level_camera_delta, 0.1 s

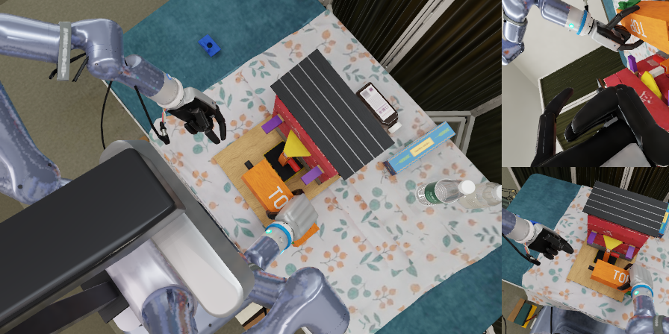R 81 999 58, -48 76 44, 79 17 58, 76, tips -36 50 130, -36 142 138, -33 84 80, -50 84 71, -68 90 65. L -68 808 188, 82 6 -57, 22 88 41, 31, tips 47 64 129, 50 118 136, 39 83 80, 54 85 69, 70 91 59. Camera 1108, 0 99 16, 100 0 0

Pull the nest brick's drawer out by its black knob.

R506527496502497491454t500500500i500500500m500500500r500500500 L497511516503508491507t500500500i500500500
